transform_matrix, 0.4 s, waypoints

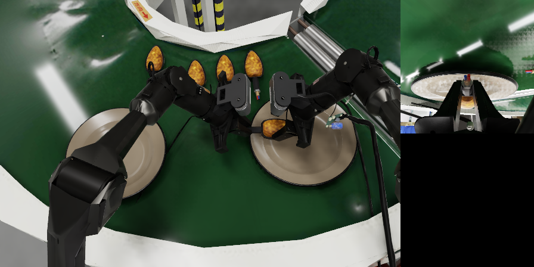R 417 -76 67, -1 57 -82, -100 1 2, 53. L 417 -15 51, 0 -65 -76, 100 0 1, 14. Camera -12 -6 856, 46 10 -88, 4 -99 -10
right matrix: -0.021 -1.000 -0.014 0.417 -0.821 0.009 0.570 -0.076 -0.570 0.024 -0.821 0.067; gripper: 0.053
left matrix: 0.008 1.000 0.004 0.417 0.764 -0.003 -0.645 -0.015 -0.645 0.008 -0.764 0.051; gripper: 0.014

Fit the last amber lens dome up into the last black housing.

right matrix: -0.018 -1.000 0.018 0.415 -0.824 0.025 0.566 -0.083 -0.566 -0.005 -0.824 0.088; gripper: 0.054
left matrix: 0.008 1.000 0.003 0.417 0.764 -0.004 -0.646 -0.015 -0.645 0.008 -0.764 0.051; gripper: 0.000
